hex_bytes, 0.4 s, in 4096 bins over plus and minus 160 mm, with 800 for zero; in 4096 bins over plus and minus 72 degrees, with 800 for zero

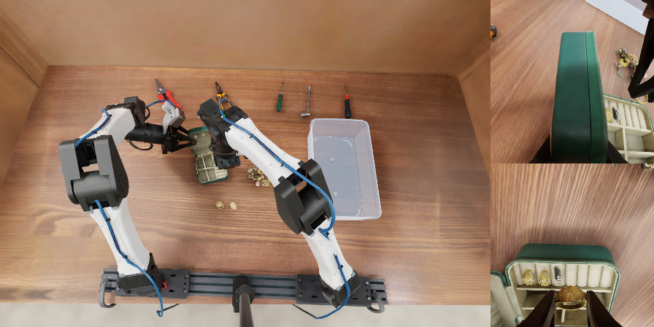R -68 791 322, -15 99 -1, 26 3 -96, 21. L -167 775 390, 88 46 8, 26 -35 -90, 23. Camera 857, 0 93 37, 100 0 0

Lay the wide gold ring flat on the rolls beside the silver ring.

8008008008008047FACEC800800800800800800C8E
